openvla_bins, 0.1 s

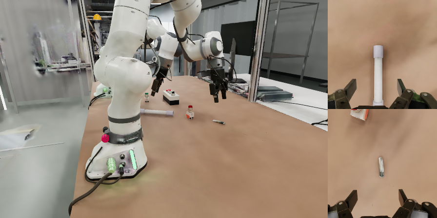R 305 -46 1099, 17 97 18, 67 -24 70, 81. L -56 -93 1234, -29 88 39, 22 -33 92, 80. Camera 454, -1 -94 -33

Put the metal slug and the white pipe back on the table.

128 128 128 128 128 128 233 128 128 128 128 128 128 232
